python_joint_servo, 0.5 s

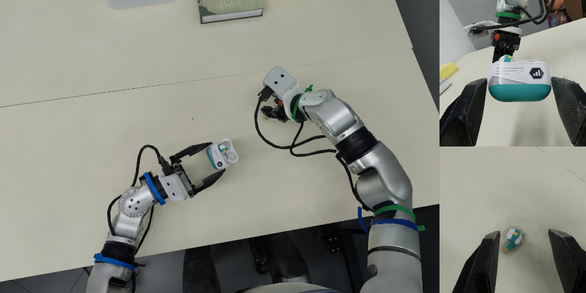R joints -67 -39 44 33 44 53 24, 416 -118 44, 46 35 -82, 60 -80 0, 39. L joints -29 43 -35 15 -33 -33 -45, 297 37 113, 30 -95 -1, -89 -28 -37, 53. Camera 157 56 747, 25 -6 -97, -20 -98 0
right.servo_j([-1.176, -0.678, 0.772, 0.569, 0.761, 0.918, 0.421])
right.gripper.move(0.039)
left.servo_j([-0.502, 0.757, -0.614, 0.267, -0.573, -0.577, -0.779])
left.gripper.move(0.053)

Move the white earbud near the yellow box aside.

right.servo_j([-1.165, -0.673, 0.783, 0.559, 0.751, 0.899, 0.431])
left.gripper.move(0.013)
